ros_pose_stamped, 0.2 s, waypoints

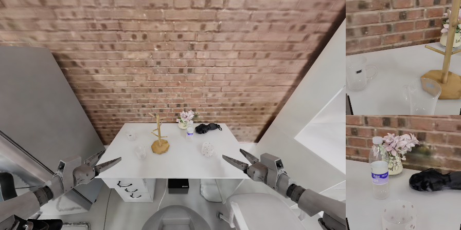R 402 -330 220, 88 29 -37, 31 -95 0, 119. L 399 381 220, 86 -35 -37, -37 -93 0, 119. Base. Camera 51 26 721, 84 -1 -54, -1 -100 0
right_pose: {position: {x: 0.4022, y: -0.3301, z: 0.2198}, orientation: {x: -0.818, y: -0.130, z: -0.553, w: 0.086}}
right_gripper: {position: 0.1189}
left_pose: {position: {x: 0.3987, y: 0.3806, z: 0.2200}, orientation: {x: 0.814, y: -0.157, z: 0.549, w: 0.107}}
left_gripper: {position: 0.1190}
base: {forward: 0.0000, left: 0.0000, turn_left: 0.000}

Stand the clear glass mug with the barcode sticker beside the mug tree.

right_pose: {position: {x: 0.4022, y: -0.3303, z: 0.2199}, orientation: {x: -0.818, y: -0.130, z: -0.553, w: 0.086}}
right_gripper: {position: 0.1187}
left_pose: {position: {x: 0.3989, y: 0.3806, z: 0.2200}, orientation: {x: 0.814, y: -0.157, z: 0.549, w: 0.107}}
base: {forward: 0.0095, left: -0.0025, turn_left: 0.000}
